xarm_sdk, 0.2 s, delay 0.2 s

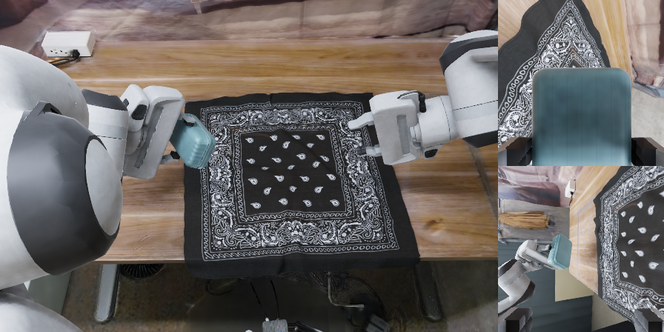R 465 -145 237, 1 92 -39, 0 -39 -92, 78. L 503 217 196, 25 -77 -59, 47 -43 77, 73. Camera 2 86 881, 53 -1 -85, -2 -100 0
right.set_servo_cartesian([464.6, -145.0, 237.0, -112.7, -0.5, -0.7])
right.set_gripper_position(850)
left.set_servo_cartesian([503.0, 216.7, 196.0, 127.5, 14.5, 29.2])
left.set_gripper_position(794)

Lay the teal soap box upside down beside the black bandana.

right.set_servo_cartesian([480.6, -116.7, 225.7, -101.1, -0.1, -0.2])
left.set_servo_cartesian([487.0, 102.2, 216.5, 107.2, 9.4, 12.4])
left.set_gripper_position(712)
